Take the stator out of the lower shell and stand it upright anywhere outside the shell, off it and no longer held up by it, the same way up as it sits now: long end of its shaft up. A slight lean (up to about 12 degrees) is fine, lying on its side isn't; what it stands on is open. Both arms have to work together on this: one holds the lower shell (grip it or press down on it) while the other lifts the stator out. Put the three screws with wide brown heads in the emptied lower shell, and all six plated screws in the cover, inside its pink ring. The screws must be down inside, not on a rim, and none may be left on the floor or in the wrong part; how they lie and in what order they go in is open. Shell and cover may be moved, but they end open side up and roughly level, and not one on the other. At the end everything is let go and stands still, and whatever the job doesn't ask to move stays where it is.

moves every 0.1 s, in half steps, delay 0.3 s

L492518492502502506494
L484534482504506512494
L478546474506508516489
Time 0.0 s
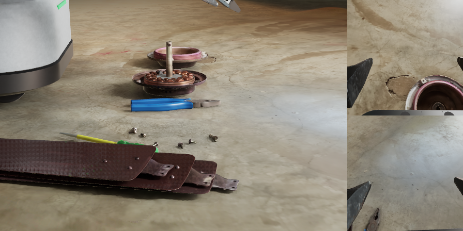C517 R528530538576558529535501406102e383465507 L517531700580558484479501402101e369472698

L476552474506508516491
L476554470506508516488
L476554472506508518491
L476552470506510518488e520496526
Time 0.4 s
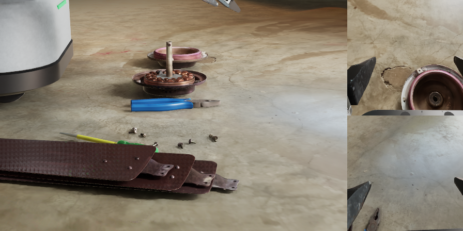C517 R528530538576558529535501406102e383465507 L513538696574565483475502403093e370471699

L476552472506510518491e522496528
L474556472506510518488
L476554472506508518491
L476556476506508518487
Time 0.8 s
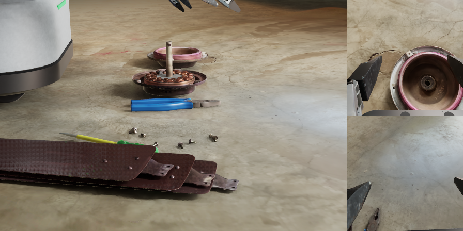C517 R528530538576558529535501406102e383465507 L508549690564575481469502405079e372471702

L482554478506508516491
L488536488504506510495
L492530490502506508494e524500516
L492536496504506510495e528500520
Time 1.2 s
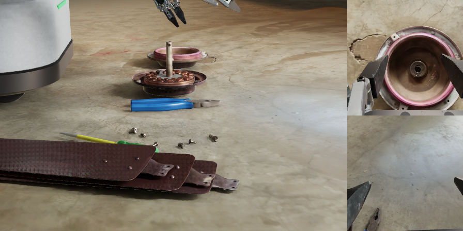C517 R528530538576558529535501406102e383465507 L503560685552583481464502407065e377472705

L494536496504504510500
L496526494502502508500
L498522498502502506500
L498520498502504506500
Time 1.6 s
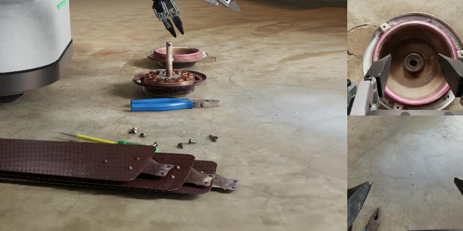C517 R528530538576558529535501406102e383465507 L502567683546587481460501408058e382473707

L498518498502502506500
L498516500502502504500
L498516500502502504500e518496516
L498516498e520496516
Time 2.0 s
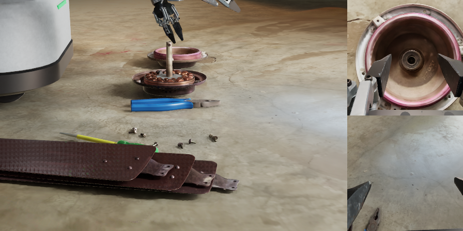C517 R528530538576558529535501406102e383465507 L501571682542589481458501409058e385474708

L500512502502502504500
L498506500
hold
hold
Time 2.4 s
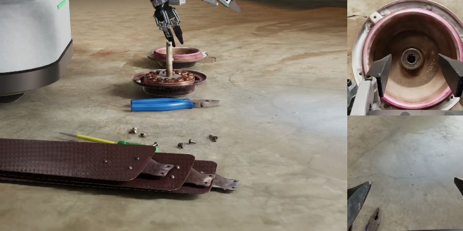C517 R528530538576558529535501406102e383465507 L501574682539590482457501410058e388474710

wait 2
L500506500
L500512500
L500514500
L498514500
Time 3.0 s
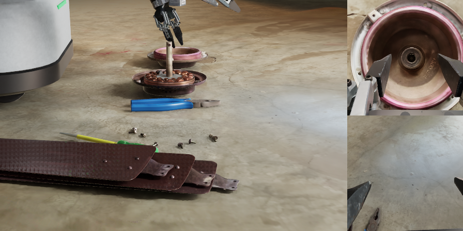C517 R528530538576558529535501406102e383465507 L501575682538591482457500410058e389474710

L500514500
L500514500e508496508
L500514500500500500494e508496510
L498516504502502500494
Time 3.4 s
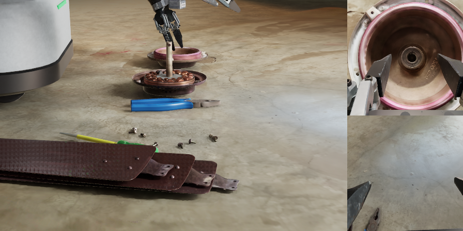C517 R528530538576558529535501406102e383465507 L501577683538591482457500410058e390474710

L498514502
L500514502
L502514502
L500514500
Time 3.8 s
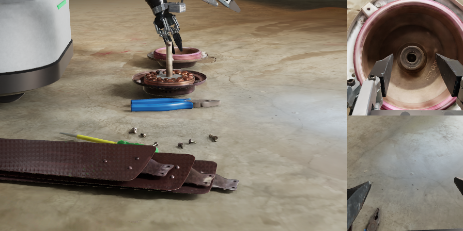C517 R528530538576558529535501406102e383465507 L500580683538591482457500410053e391474711

L498514498
L500516498e508498506
L502514500e510496510
L500514504
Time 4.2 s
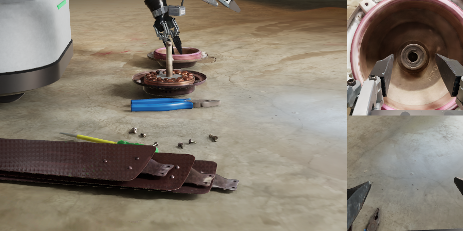C517 R528530538576558529535501406102e383465507 L500582683538591482456500410053e392474710

L500514502
L500514500
L500512498
L500512500
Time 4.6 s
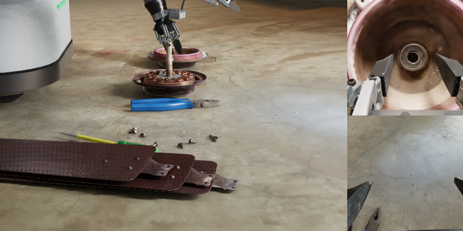C517 R528530538576558529535501406102e383465507 L500585683538591482456501410053e393474711

L500512500
L502512500e510498508
L502510498e510496508
L500510502
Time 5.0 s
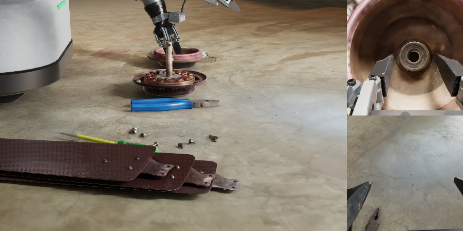C517 R528530538576558529535501406102e383465507 L500587683538591482456500410053e394475711

L500500500
L500500500
hold
hold
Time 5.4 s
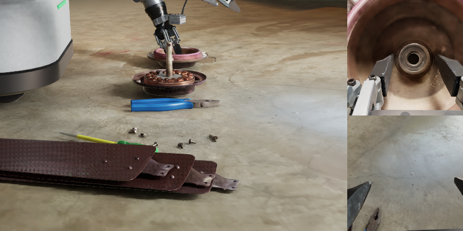C517 R528530538576558529535501406102e383465507 L501588682538591482456500410053e395474711

hold
L498498500500500500494
L496496502498500498494
L496496502498500498491
L496500504500500500494
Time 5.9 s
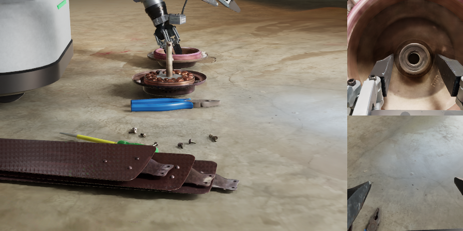C517 R528530538576558529535501406102e383465507 L501588683538591482456501410052e395474712

L500498500500500500460
L500498500500500500460
L500498500500500500464
L500498500500500500464
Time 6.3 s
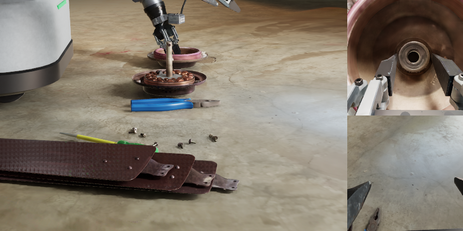C517 R528530538576558529535501406102e383465507 L500588683539590482456500410040e395474712

L502498500500500500464
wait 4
L506480494
L512460486500502500490
L535462467498506498490
L553476453498506496490
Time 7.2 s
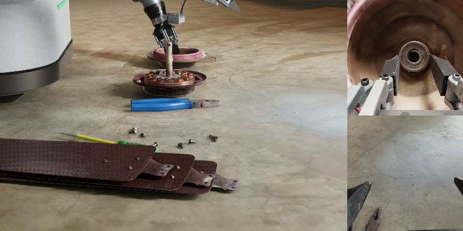C517 R528530538576558529535501406102e383465507 L500588683538591482456500410036e395474712

L559488443500506496490
L555494441
L555496445500504498490e554516485
L557496447500506498490e558512487
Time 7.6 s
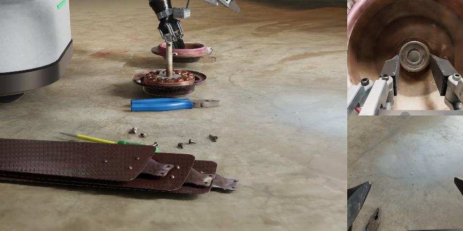C517 R528530538576558529535501406102e383465507 L505583676537591481454500411036e398475711

L557496449500506498490
L555496447500504498490
L553496443500504498490
L555494445500506498490
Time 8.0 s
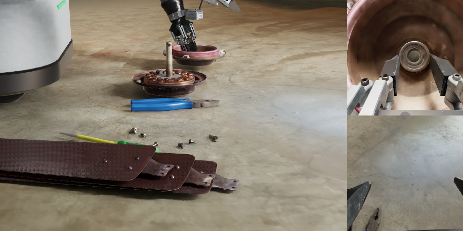C517 R528530538576558529535501406102e383465507 L514583665536591479451500413036e408479707

L557494447500506498490
L557494449500506498490
L555496447
L553496443500506498490
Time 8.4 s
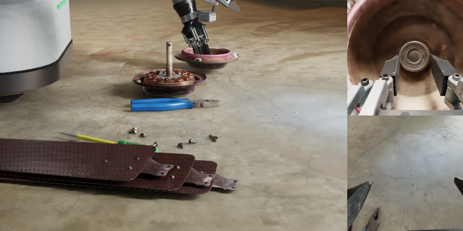C517 R528530538576558529535501406102e383465507 L523583654535591478448499415036e419481703

L553494443502506498490
L551494443500504498490
L549494441500506496490e551500461
L545494439500506498490
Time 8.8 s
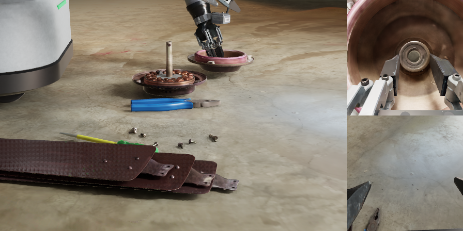C517 R528530538576558529535501406102e383465507 L532583644534591477445499417036e432480699

L539494435500506498490
L537492433
L531494432500504498490
L527494430500506498490
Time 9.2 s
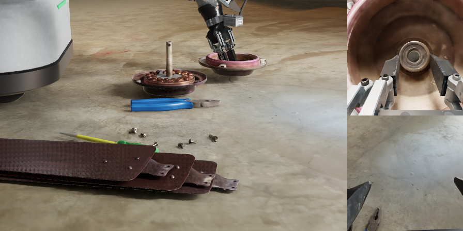C517 R528530538576558529535501406102e383465507 L540583632534591475442500419036e442480692

L525494430500506498490
L521494428e543488463
L519494428500506498490e545484463
L519492432502508496490
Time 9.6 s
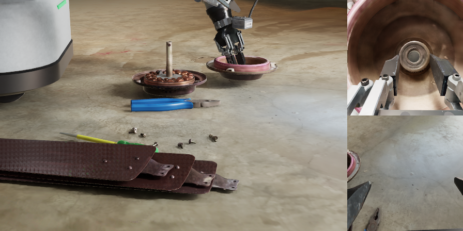C517 R528530538576558529535501406102e383465507 L544583618533591474439500421036e449480683

L517492456
L513492462
L515494466500502498490e532482482
L515492458e538478483
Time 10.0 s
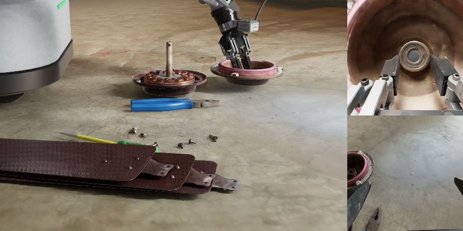C517 R528530538576558529535501406102e383465507 L545583605532591473436500423036e455478675

L519490464502506496490
L514498478
L510506486
L510508488
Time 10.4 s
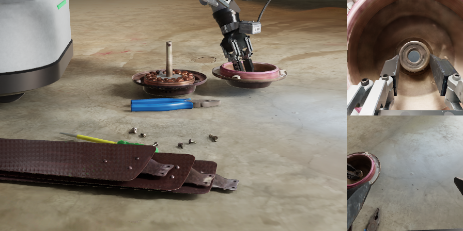C517 R528530538576558529535501406102e383465507 L546583599532591473436500424036e459476672

L512504488e522484490
L512500488e524482496
L514500496
L512504498
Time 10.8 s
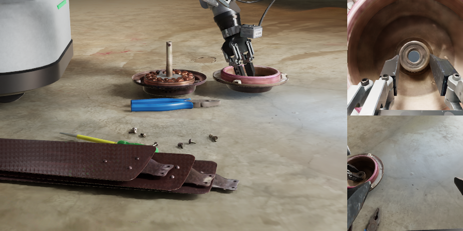C517 R528530538576558529535501406102e383465507 L546586596531591473435500424036e461475669

L510504494
L510498492
L510492494e512490500
L510492494e512492502
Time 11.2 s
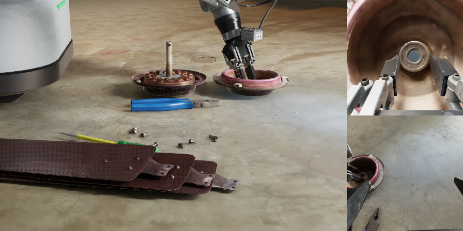C517 R528530538576558529535501406102e383465507 L547588596532591473435500424036e464474668

L510492496
L508494496
L504496496
L504496496
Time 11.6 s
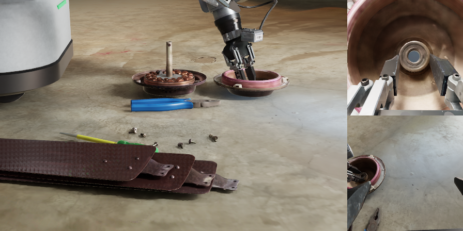C517 R528530538576558529535501406102e383465507 L547588596532591473435501424036e465473667

hold
hold
hold
hold
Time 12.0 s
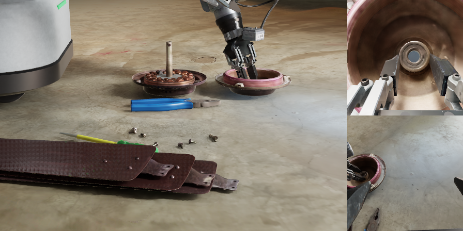C517 R528530538576558529535501406102e383465507 L548587596533591473435501424036e465473667

hold
R490516514498500504492 L500502500500500500514
R478530526498500506492
R469540542498500510484 L500502500500500500512
R465546543496502510488 L492510508500500502505
R465546547498502510482 L490488508e510490524
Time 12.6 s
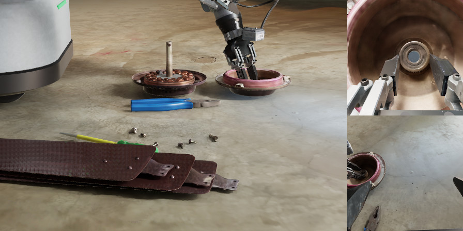C517 R527532539575559529535501406098e383465507 L549587595533590472435501424040e465473667

R463546547498500512487 L492464508e513486540
R469540540498500510482e498504506 L498438504
R475534536498500508488 L492424492
R478530530498500506492 L486430490
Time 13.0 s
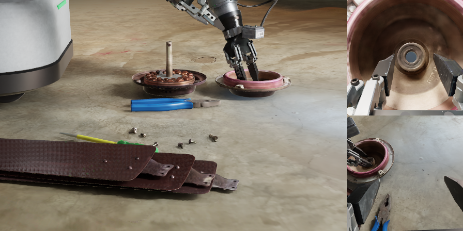C517 R520542547571565526534501406079e381467511 L548585595532591472435500424049e466472670

R473536534498500508488 L470442490e507480550
R467544540496502510489 L450452493e513472556
R467548544496502510483 L442458499
R467548546498500510488e506510512 L440460493
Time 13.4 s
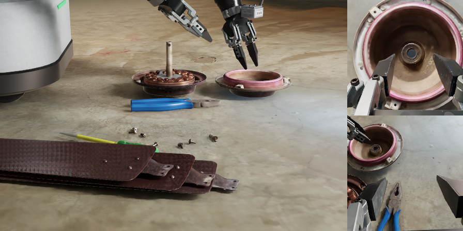C517 R515549554567570525534501406063e380468513 L546572596533590473435500424049e466470680

R467548542498500512482e510510508 L438462491e499482540
R467550542496500512487 L436466495e501482538
R473552542496502510486 L444462497
R475556542496502510492 L442462495
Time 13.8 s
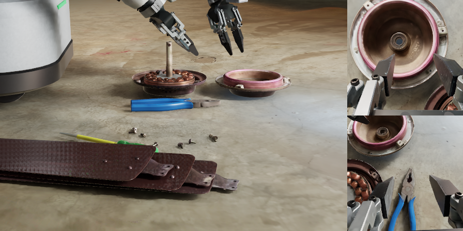C517 R509558562562575522533501405044e380471517 L535563596533590473435500424049e466466690

R481554534498500510493 L436464493
R486552530498500510500e524518512 L436464495e502482528
R492530516498500506500e520510498 L434470495e506480526
R496510510 L436474499
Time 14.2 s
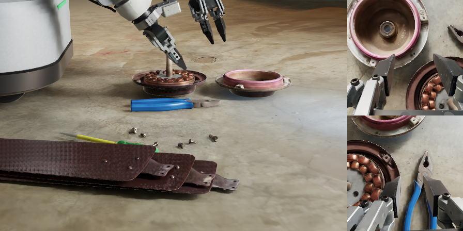C517 R503568570557580519532500405029e382474522 L524556596533590473435501424049e465464696

L432482499
L430492497e498492514
L450500497e516480508
Re510496482 L464500501
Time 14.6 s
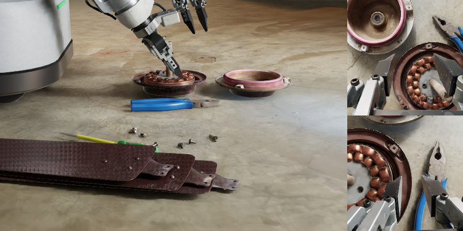C517 R502573573554582519532501405027e385476523 L512549596534590473435501424049e464462701

Re512496480 L470500506
L460504501e514486502
L464506499e524478498
L482508502
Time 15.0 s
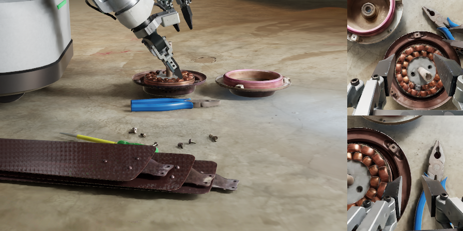C517 R502574573554582518532501405027e386476522 L503549595533590472435501424049e465460703

L486512500
Re514496480 L488514500e518486492
Re516494476 L488516500e522484490
L494514502
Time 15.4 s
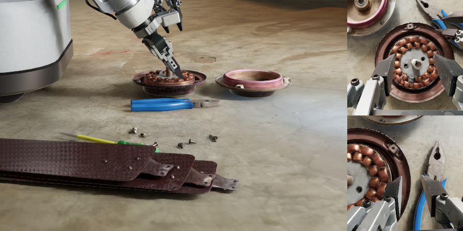C517 R502574573554582519532501405027e386476521 L498550595533590472435500424049e467457703

L492516504
L492512502
L494508500e512492492
Re510496486 L498504498e514490492
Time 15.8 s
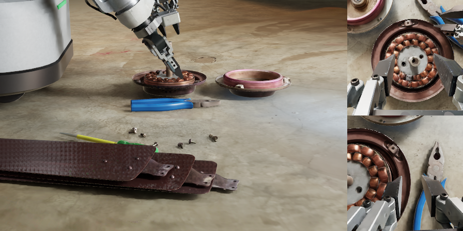C517 R502573573554582518532500405027e388475518 L496552595533590472435500424049e469456702

Re510496488
hold
hold
hold
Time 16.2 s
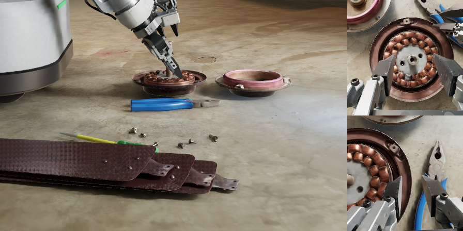C517 R502574573554582519532501405027e388475517 L495553595533590472435500424049e470455702

hold
hold
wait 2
R500512500 L498516500500500500491
R502520502 L496530498500500500491
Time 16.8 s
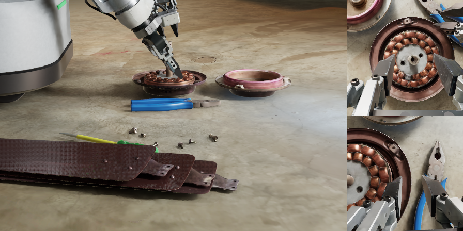C517 R502574573554582519532501405027e389475517 L495553595533590472435500424049e470455701

R500524502 L494534500502500500494
R500516504500500500495 L494528502502500500493
R498512502500500500495 L498522500500500500494
R498508504e512500490 L498520502
R498508504e514498488 L498518502e506498492
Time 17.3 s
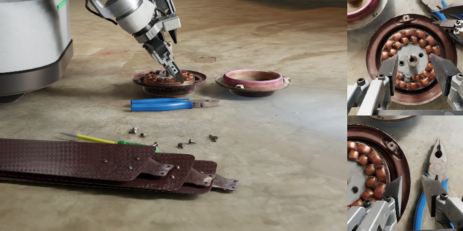C517 R502577573554582518532500405026e390476517 L495558595533590472435501424040e470456700

R500508500 L498516500e506498492
R500508500 L500514500
R500508500 L502508502500500500492
R498506500 L500506502500500500492
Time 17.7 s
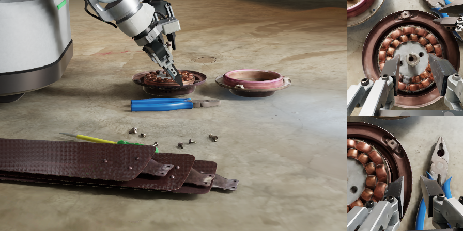C517 R502578573554582518532500405022e392476516 L494562595533590472435500424036e470457699

R498504502500500500490 L500502502500500500490
R498502504500500500490e512498488 L498502502500500500494
R498502504500500500481e514496486 L498502500500500500472
R500500500500500500485 L498502500500500500474
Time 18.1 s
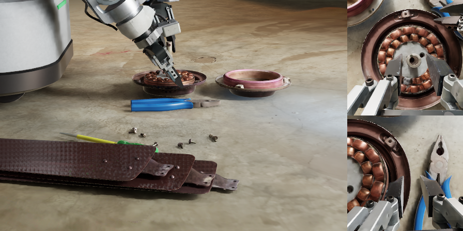C517 R502579573554582518531500405021e392476516 L495563595533590472435500424029e471457698

R500500500500500500493 L498502500500500500484
L496502500500500502485
L498502500500500502485
hold
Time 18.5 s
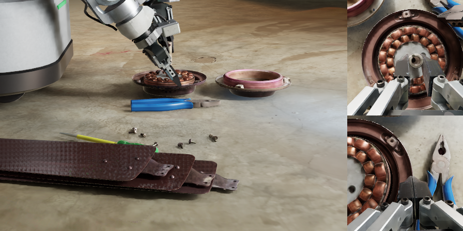C517 R502580574554582518531500405002e394476515 L495563595533590472435501424015e470457698

hold
hold
hold
hold
L500496496
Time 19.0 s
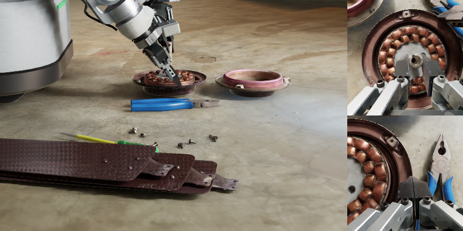C517 R502580574554582518531500405002e394476515 L495563595533590472434501424015e471457698

L504492492
L506488490
L508484488
L508478488
L508470488
L508454490
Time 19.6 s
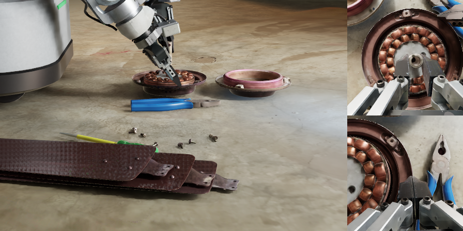C517 R502580574554582518531500405002e394476515 L495563595532591473435500424015e471457698

L508442490
L506434500
L504432510
L498450532
